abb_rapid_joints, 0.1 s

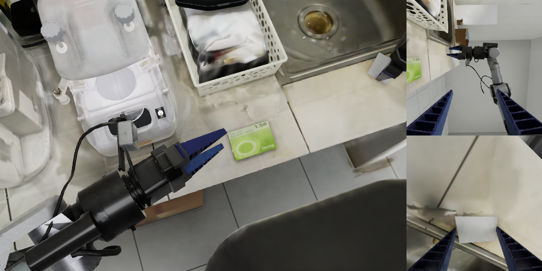R joints -53 -81 51 -69 -94 75 54, 396 -478 12, 1 1 -100, -59 81 0, 68. L joints -38 68 -62 -125 29 -16 -24, 304 -40 173, 29 -96 0, 0 0 100, 74. Camera 142 39 724, 31 -10 -95, -31 -95 0
T_ROB_R: MoveAbsJ [-53.2,-81.0,50.6,-68.5,-94.3,74.9,54.1], vmax, fine, tool0;
T_ROB_R: g_MoveTo 68.1;
T_ROB_L: MoveAbsJ [-37.6,67.8,-61.6,-125.0,29.3,-16.1,-23.8], vmax, fine, tool0;
T_ROB_L: g_MoveTo 74.3;

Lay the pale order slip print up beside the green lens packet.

T_ROB_R: g_MoveTo 55.1;
T_ROB_L: g_MoveTo 73.9;
